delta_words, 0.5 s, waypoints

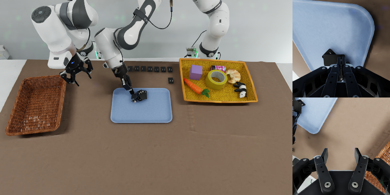R -279 696 595, 17 98 2, -80 16 -58, 63. L -58 836 638, 43 80 -41, 1 45 89, 5. Camera 868, 2 81 58, 100 -2 0

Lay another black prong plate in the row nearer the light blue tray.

R right 0 open 1 L left 9 up 58 away 15 tipnear 1 ccw 7 tipleft 7 close 5
